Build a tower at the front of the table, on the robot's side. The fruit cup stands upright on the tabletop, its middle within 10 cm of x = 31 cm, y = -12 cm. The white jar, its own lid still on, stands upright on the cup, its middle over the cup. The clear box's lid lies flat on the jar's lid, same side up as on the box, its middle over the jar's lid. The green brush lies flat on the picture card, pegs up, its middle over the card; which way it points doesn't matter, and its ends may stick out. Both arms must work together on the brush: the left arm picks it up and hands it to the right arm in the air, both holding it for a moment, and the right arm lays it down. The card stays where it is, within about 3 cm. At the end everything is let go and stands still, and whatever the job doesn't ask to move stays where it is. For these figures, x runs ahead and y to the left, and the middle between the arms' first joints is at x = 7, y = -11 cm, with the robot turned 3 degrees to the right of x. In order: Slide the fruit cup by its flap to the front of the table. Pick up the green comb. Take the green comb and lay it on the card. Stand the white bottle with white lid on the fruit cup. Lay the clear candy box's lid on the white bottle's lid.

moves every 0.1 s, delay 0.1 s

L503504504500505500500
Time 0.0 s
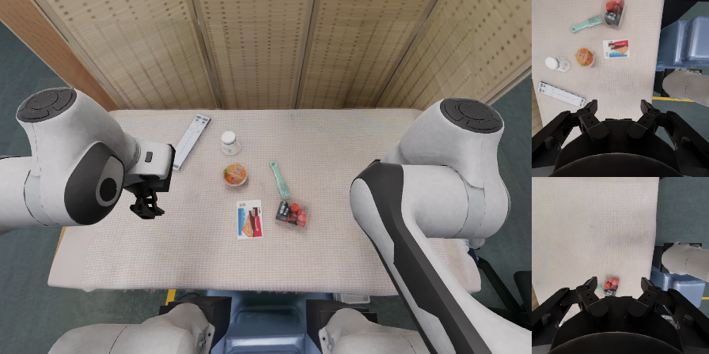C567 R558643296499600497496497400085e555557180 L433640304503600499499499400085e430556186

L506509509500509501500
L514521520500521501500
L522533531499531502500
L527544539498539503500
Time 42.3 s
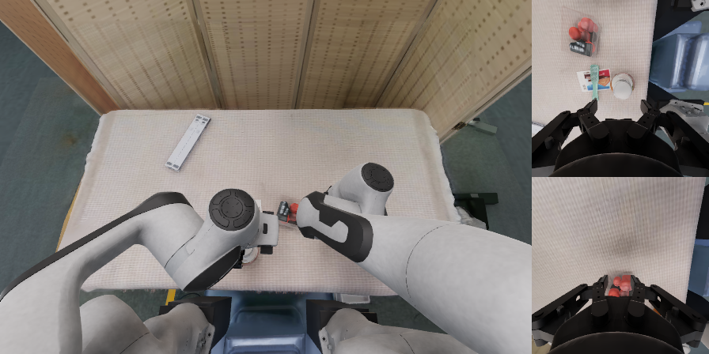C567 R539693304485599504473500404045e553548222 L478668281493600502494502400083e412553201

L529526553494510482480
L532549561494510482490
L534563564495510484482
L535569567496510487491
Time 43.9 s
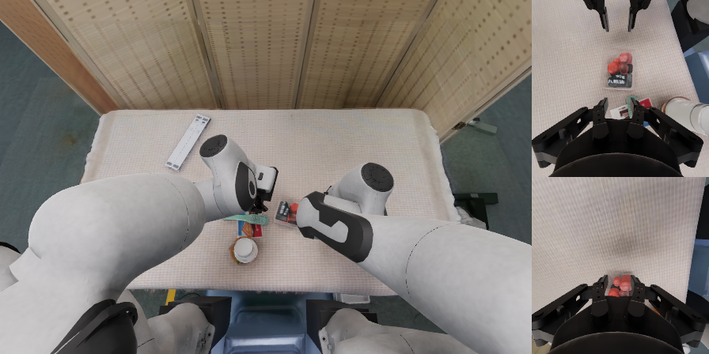C567 R539693304485599504473500404045e553548222 L496691315532594492473501404045e446552242

L502503501
hold
hold
hold
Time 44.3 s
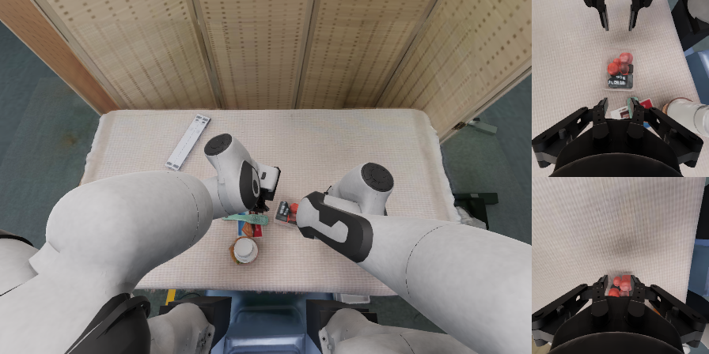C567 R539693304485599504473500404045e553548222 L497692316531595491473500404045e448553243

L500498499
L500498499
L500498499
L500498499
L500498499
L500498499
L500498499
L500498499
L500498499
L500498499
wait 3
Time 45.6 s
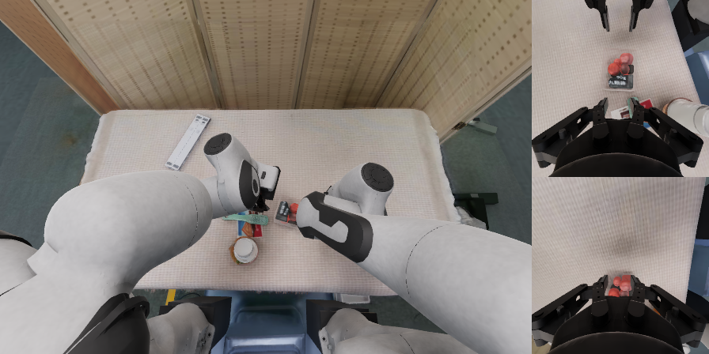C567 R539693304485599504473500404045e553548222 L498692316532594491473500404045e448553243

L499501498
L499501498
L499501498
R499506500500501500500 L500507500500501501500
R499512499500503500500 L501512501500503501500
R497519499500504500500 L503519503501504501500
R497526499501505499500 L504527504501506501500
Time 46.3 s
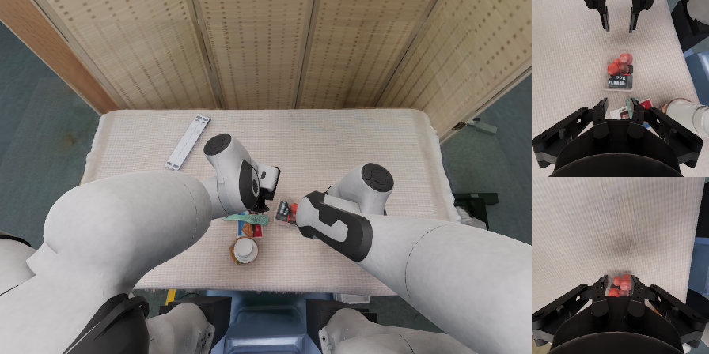C567 R538693304484599504472499404045e553548223 L498692315532594491473500404045e448553243

R497529501501503499500 L506530505501505501500
R496529501 L507530507501504502500
R497525503 L507526510502503502500
R497521505 L507522511502503502500
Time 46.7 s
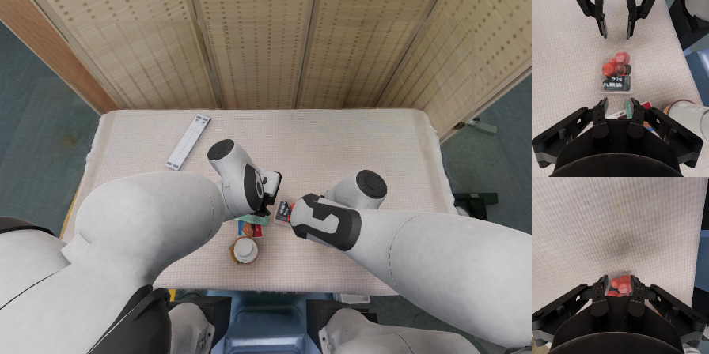C567 R536699302483599504467499406045e552549229 L499698313532594488470498405045e452554246

R498515507 L505517512503502501500
R499511508 L503513513503502501500
R500508507 L501510513503502501500
R501507506502498498500 L500509512503502501500
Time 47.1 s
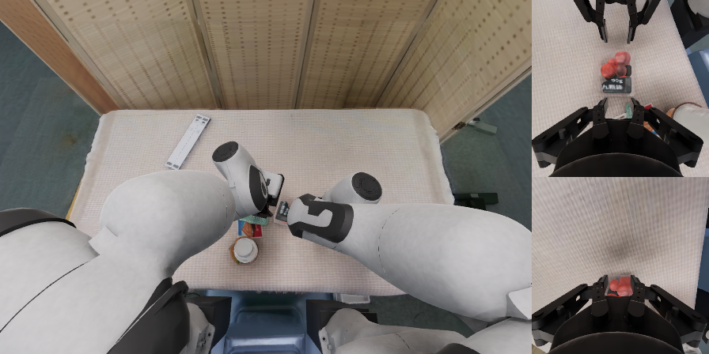C567 R536702302484599504467498406045e551550233 L500700313532594487470498405045e455556247

R501507506502498498500 L500508512503502501500
R501507505 L500509511503502501500
R501506504 L500508510503501502500
R501505503 L500507507
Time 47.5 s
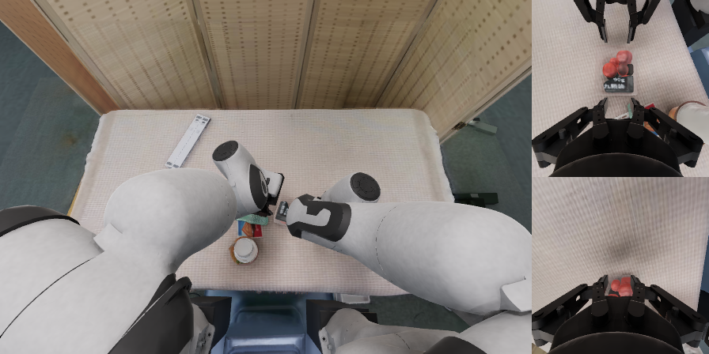C567 R536702303485599505467500405045e551550235 L500701315532594488469499405045e456556248

R501503502 L501504504
L501501502
hold
L500498500
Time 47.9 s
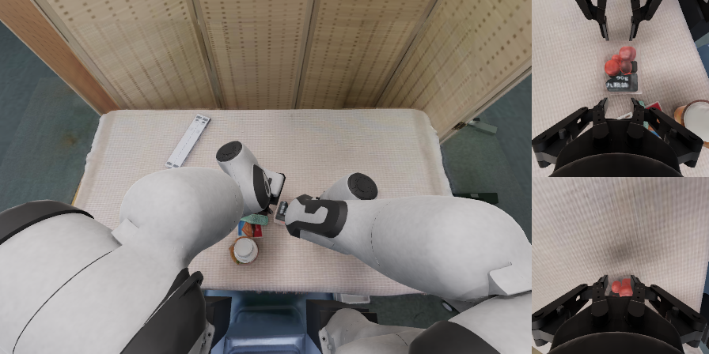C567 R536704304485599505469500405045e551551237 L501703316530595490468500405045e458558250

R501498500 L499498499
R501498500 L499498498
R501498500 L499498498
R501498499 L499498498
R501498499 L499498498
R501498499 L499498498
R501498499 L499498498
L499498498
L499498498
L499498498
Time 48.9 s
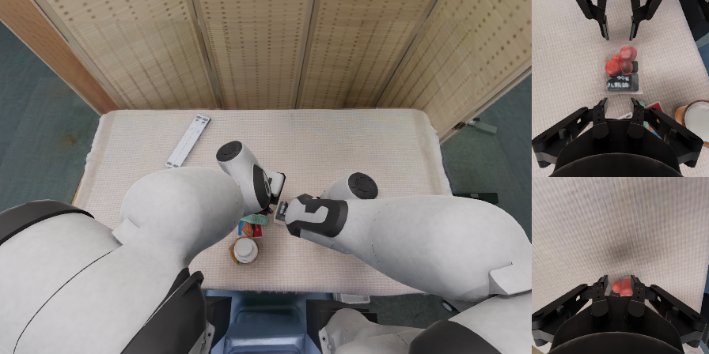C567 R536704304485599505468500405045e551551237 L501703316530595490468500405045e458558250

L499498498
R500500498 L499499498
R500500497
R500500497
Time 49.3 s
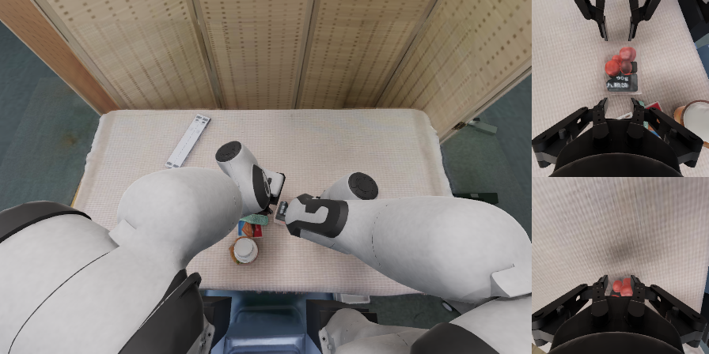C567 R536703305485599506468501405045e551551236 L501703316530595490468500405045e458557249

R500500498
hold
hold
hold
hold
R498500500 L502500500
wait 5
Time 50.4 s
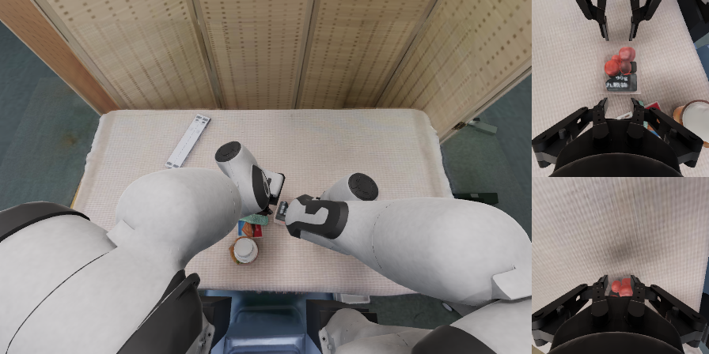C567 R536703304485599505469500405045e551550236 L500702316531595490468500405045e458557249

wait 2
R487500505 L514500497
R485500506 L515500496
R485500506 L515500496
R488501505 L513501497
R488501505 L513501497
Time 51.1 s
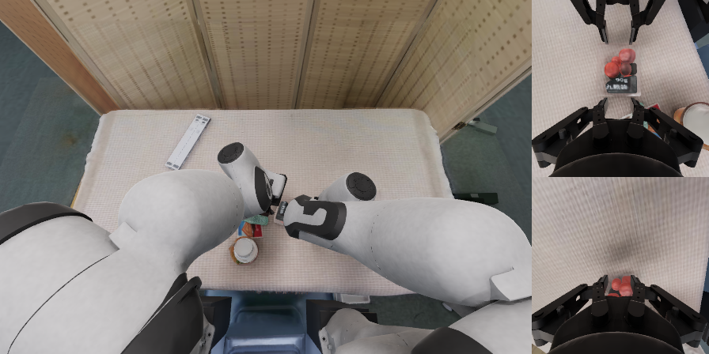C567 R535703304485599505468500405045e551550236 L502702315530595491468501405045e458557249

R489501505 L513501497
R489501505 L513501496
R489501505 L513501496
R489501505 L513501496
R489501505 L513501496
R489501505 L513501496
R489501505 L513501496
R489497505 L513497496
R489493505 L513493496
R489487505 L513487496
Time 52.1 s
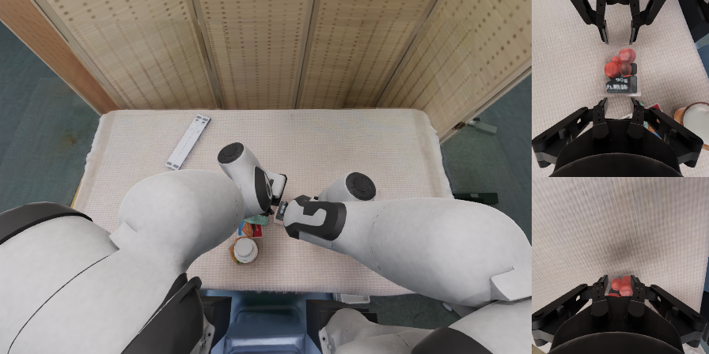C567 R535703304485599505468500405045e551550236 L502702316530595491468501405045e458557249

R489482504 L513481496
R489474503 L513473495
R490469502 L513466494
R490471501 L513467493
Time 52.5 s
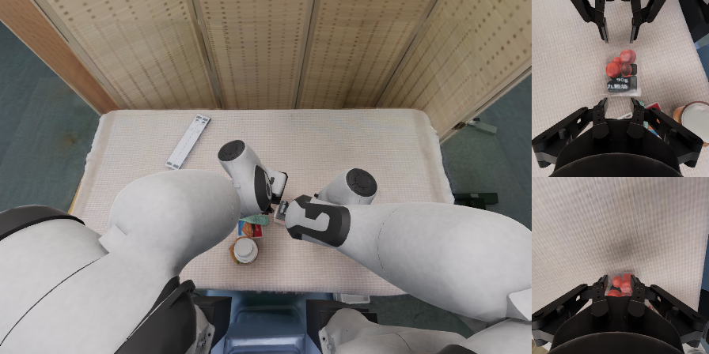C567 R534699305486599505468500405045e551550232 L502699317529595492468501405045e456556248

R490475499 L512471491497500498500
R490484498 L512479489496500497500
R490491497 L512486489496500498500
R491496497 L512491489496500498500
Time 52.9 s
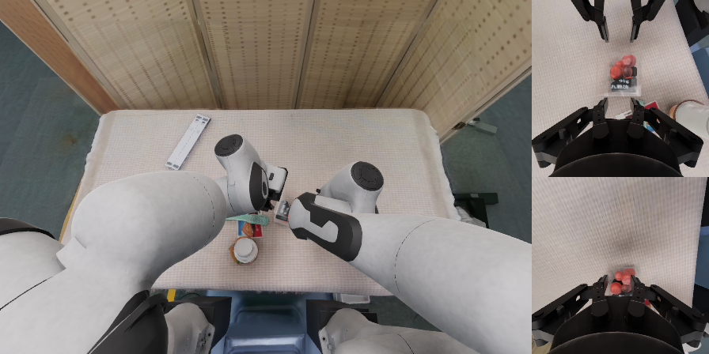C567 R534693306485599506468501405045e552548224 L502693317530595493469503405045e451554245

R491499497 L512493489496501499500
R491500498 L512493490496501499500
R491500498 L512493490496501499500
R491499499 L512493491496500499500
R491499499 L512493491496500499500
R491499499 L512493491496500499500
R491499499 L512493491496501499500
R491499499 L512493491496501499500
R491499499 L512493491496501499500
R485491497499501500500 L507485491496502499500
R480484496499502500500 L502478491496504499500
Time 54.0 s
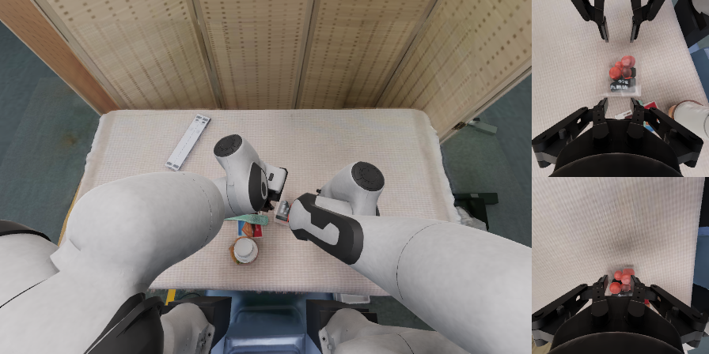C567 R534692305485599506467500405045e552548222 L502693317530595493468503405045e450553244

R468467492500506500500 L491461491496507499500
R457453489500508500500 L481447491496509498500
R450453483501510500500 L476448487496511498500
R448458479502511500500 L475453483496511497500
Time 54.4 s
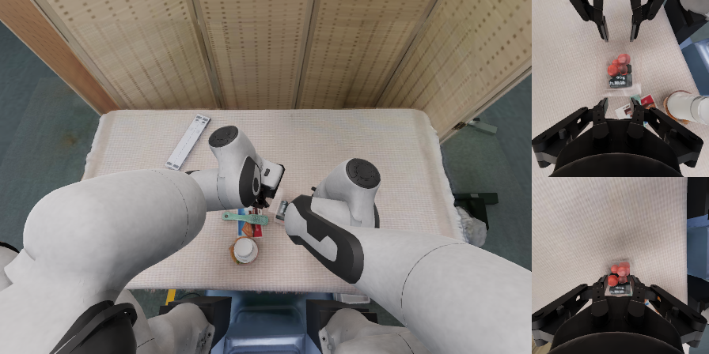C567 R529685304485599505461498408045e552548214 L497686318527596491461502408045e444551241

R449468475502511500500 L476463479496512498500
R450480470501512500500 L478475475496513498500
R450489467501513501500 L479484473497515499500
R449494466501513501500 L479490472497516499500
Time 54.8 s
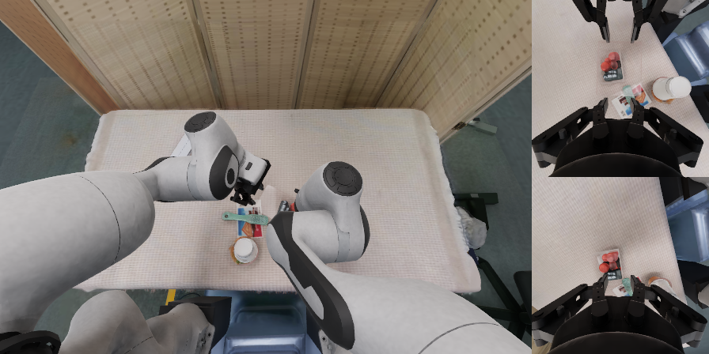C567 R517676298488599507450500414045e551550199 L487676316527595487452502412045e432549235

R449496465501514502500 L480494470497516499500
R449497464501514502500 L481496468497516499500
R450497464502514503500 L481496468497516499500
R451497462502513503500 L483497464497516499500
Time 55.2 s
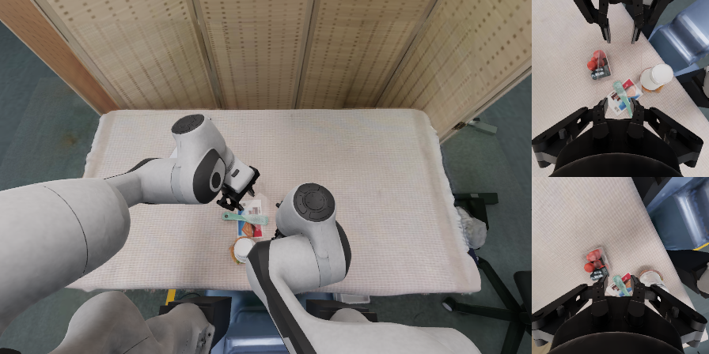C567 R507677288491599508437500422045e550552192 L480676310525595483440501420045e427549231

R453497461502513504500 L485498462497516499500
R456497462503511504500e506511472 L488498461497515499500
R464495473503508504500e504509478 L493497468497511498500
R468494477503506504500 L496497469497509498500
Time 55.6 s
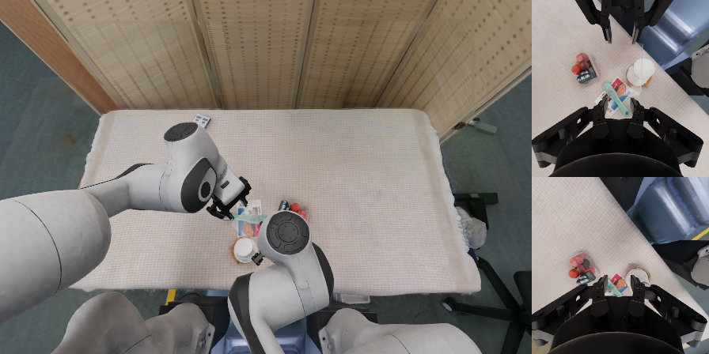C567 R497679277492599509427501431045e551555185 L474677303522595479429501430045e422549227

R471493481503506504500 L497498470497509499500
R470493482502505504500 L497499471497509499500
R471493484502505504500 L497499472497508500500
R472492486503504505500 L497498474497507500500
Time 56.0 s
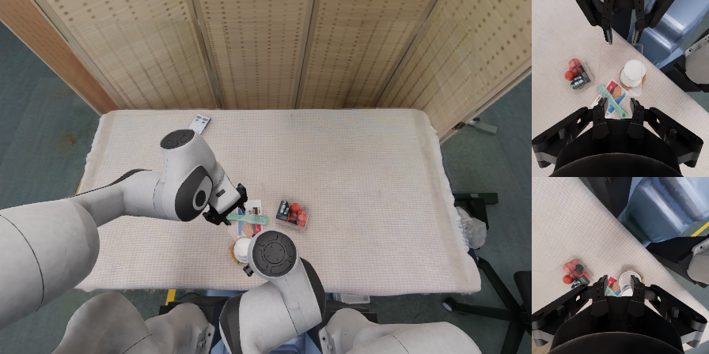C567 R494680271494599510422502437045e551557180 L473678299521595478424502435045e419549224

R473492489503503505500 L498498476496506500500
R476491493503501505500 L499497479496505500500
R476491494502501505500e501504492 L500498480496504500500
R476491495502501505500e501505492 L500498480497504500500
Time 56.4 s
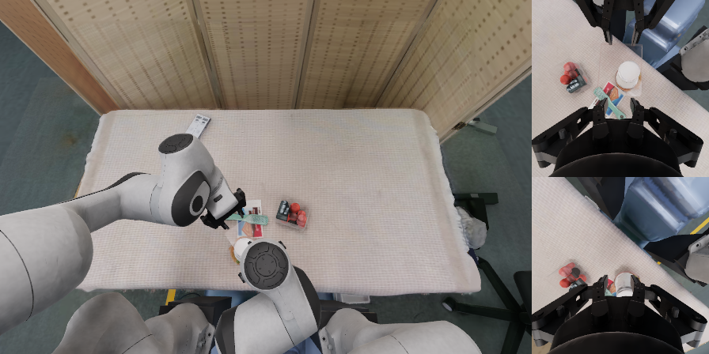C567 R492681267495599511420502440045e552558178 L471678296520595478422502438045e417549222

R476490494502501505500 L499499480497505500500
R476490496503501504500 L499499480497505500500
R477489499503501505500 L499498481497504500500
R478489501503500505500 L499498483496503501500
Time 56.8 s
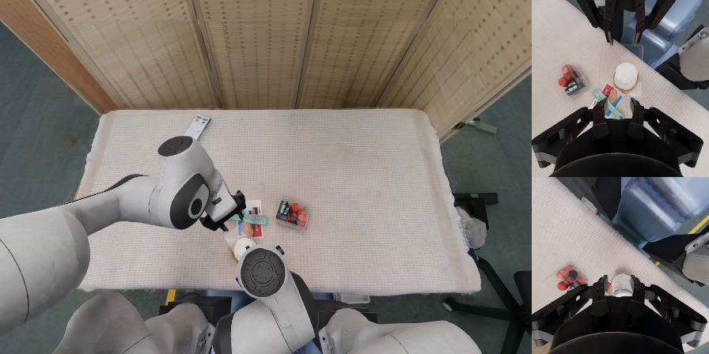C567 R490681265495599511419502442045e552559176 L471678295520595477420502440045e417549222

R478488503502500505500 L499498485496503501500
R478488504502499505500 L500498486496503501500
R478488504502499505500 L500498486496503501500
R478488504502499505500 L500498486496502501500
R479488504502499505500 L500498486496502501500
R479488504502499505500 L500498487497502501500
R479488504502499505500 L500498487497502501500
R479488504502499505500 L500498487497502501500
R479488504502499505500 L500498487496502501500
R479488504502499505500 L500498486496502501500
R477492503502499505500 L498503486496502501500
R475495502502499505500 L496508485496502501500
R474497502502499505500 L495511484496502501500
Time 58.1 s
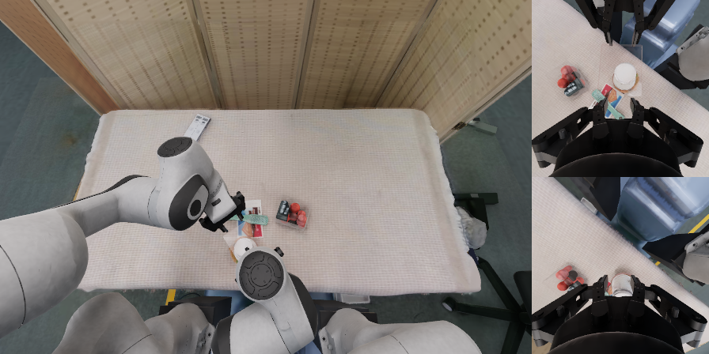C567 R490681264495599511418502442045e552559176 L471678294520595477420502440045e416549221

R473499503502499505500 L494514485497502501500
R473498504502499505500 L495513488497502501500
R473498505502500506500 L496512490
R474496507502500506500 L497510492
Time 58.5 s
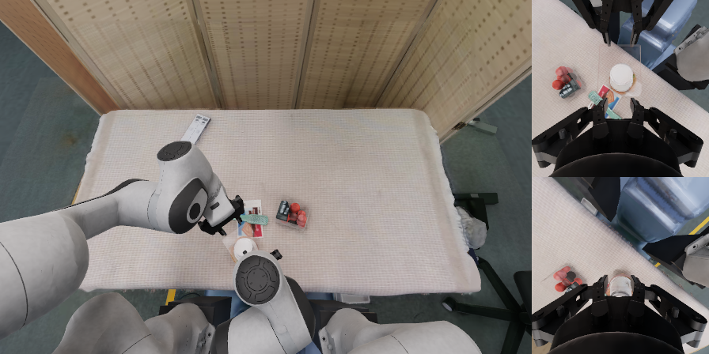C567 R489683263496599511419503442045e551559176 L470680292520595476419501441045e416549221

R475494507502500506500e491495510 L498508493
R476493508502500506500e492496508 L499507493
R476492508502500506500 L499506493
R477492508502499506500 L499506493
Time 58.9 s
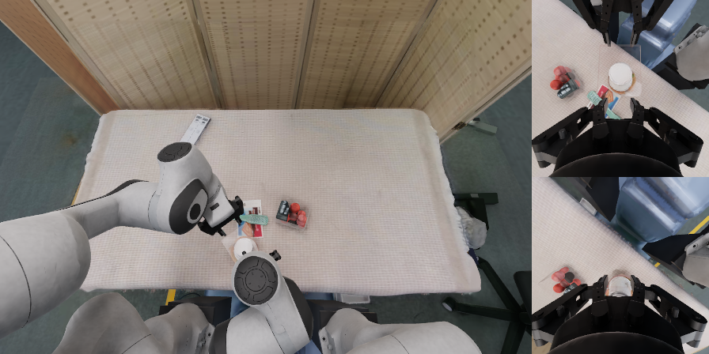C567 R489684263496599511418503442045e550559177 L469681292519595475419501441045e417549222

R477491508502499506500 L499506493
R477491508502499506500 L499506492
R477491508502499506500 L499506492
R476493509502499506500 L498511493
R476495510502499506500 L497515494
R475497510502499506500 L497518495
R475498511502499506500 L497520495
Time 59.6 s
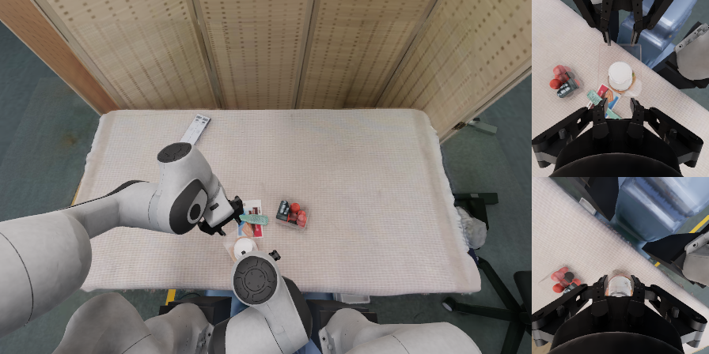C567 R488684263496599511418503443045e549558177 L469682292519595476419501441045e417549222

R477498510502499505500 L499518494
R478498509502499505500 L500515494
R479496509502499505500 L501512493
R480495508502499505500 L502509493
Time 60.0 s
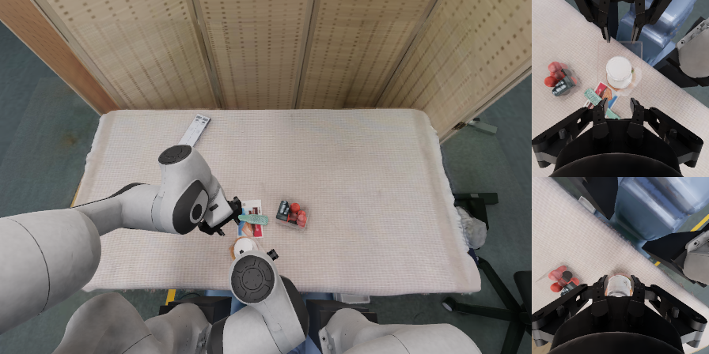C567 R487685264495599511418503443045e548558179 L467685293519595476419501441045e419549225

R481495508502499505500 L503507493
R481494508502499505500 L503506493
R482494507501499505500 L504505492
R483494507501499505500 L505505491
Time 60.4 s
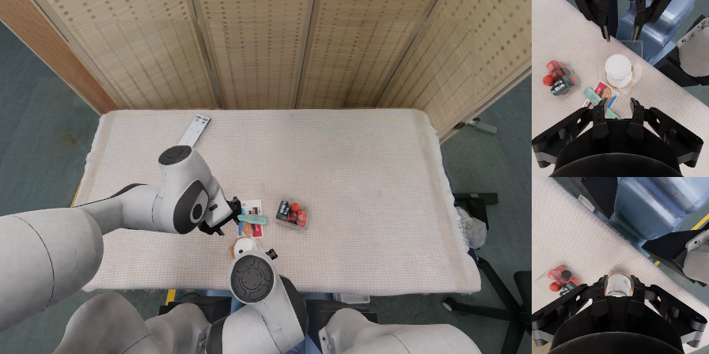C567 R486685264495599512418503443045e547557180 L467686293519595476419501441045e420549225

R483494507501499505500e495498505 L505505491
R483494507502499505500e495498504 L505505491
R484494507502498504500 L505505491
R484493507502498504500 L505505491497501499500
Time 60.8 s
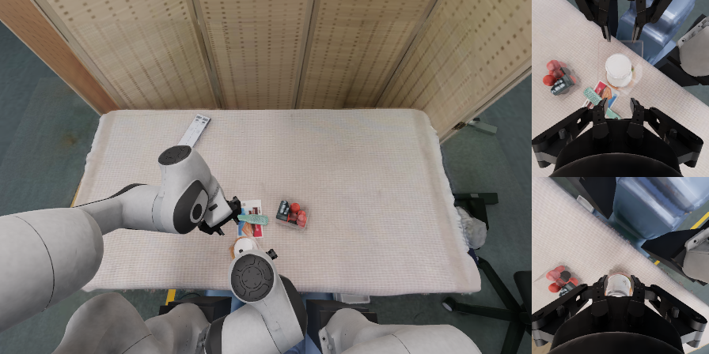C567 R486686264495599511418502443045e547557181 L467686293519595476419501441045e420549225

R484493507502498504500 L505505490497501499500
R484493507502498504500 L505505490497500499500
R485493507502498504500 L505505490497500500500
R485493507502498504500 L506505490497500500500
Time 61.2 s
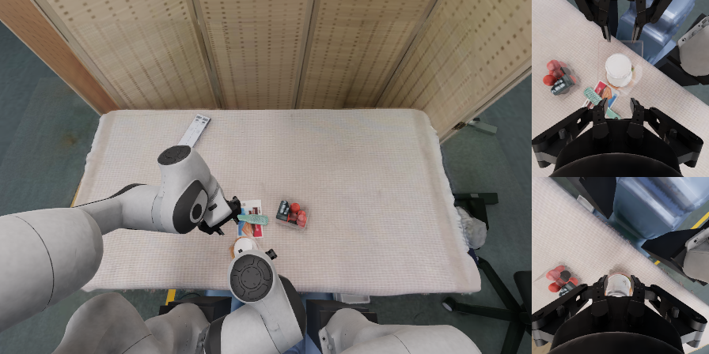C567 R486686264495599512418502443045e546557180 L467686294519595476419501441045e420549225

R489493502500498503500 L501505496497500500500
R492493497499498502500 L497505502497500500500
R497493490497498501500 L491505509497500500500
R502493484495498499500 L486505517497501500500
R508490480493498498500 L482501523497501500500
R513487479493498497500 L479498527497502501500
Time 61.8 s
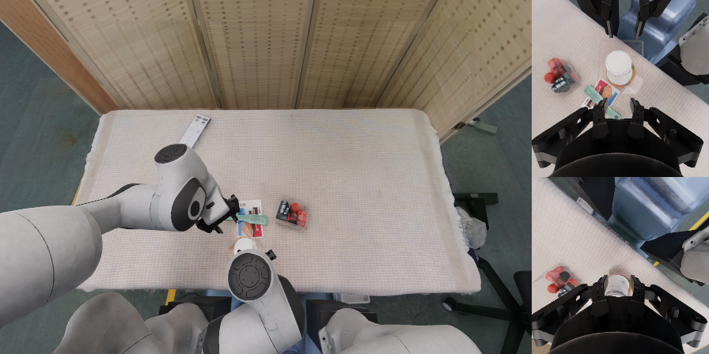C567 R486685262495600509418501443045e547558179 L465686296520595477420503441045e420549226

R515475486496498498500e527522461 L475485531496502501521
R517464493498497499500e529528455 L471474534496502501521
R521459502500497500509 L468466536496502502532
R524458507502497500509 L466464535496502502523
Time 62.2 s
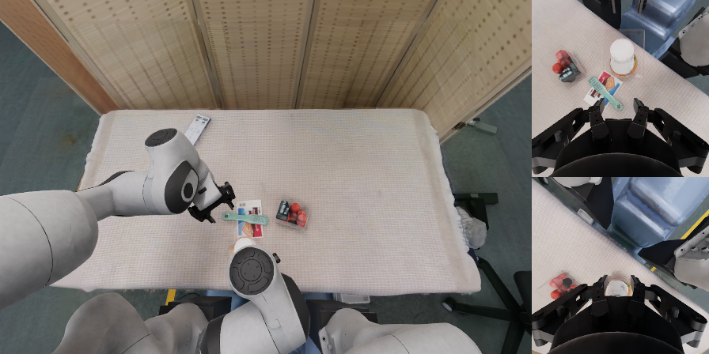C567 R489679259497600503417499444047e551562172 L461681305522595477420504440062e421549228

R530462512502497500522 L470471526496502503518
R534466514501496500516 L475480518496503503509
R536472514500496499524 L481490508496503503500
R536477514500497499515 L485497502496503503500
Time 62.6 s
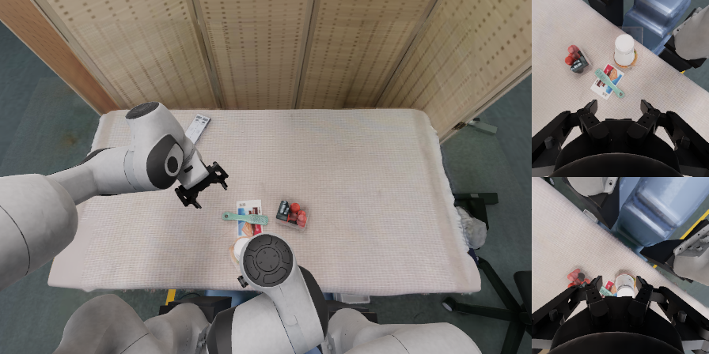C567 R495668264496600504417499444070e555568163 L456672313522595478420505440085e421549228

R530484511500497499512e499515484 L486501499496503503500
R523489507e497513486 L486502498496503503500
R517494502 L486502498496503503500
R512497499 L487502498496503503500
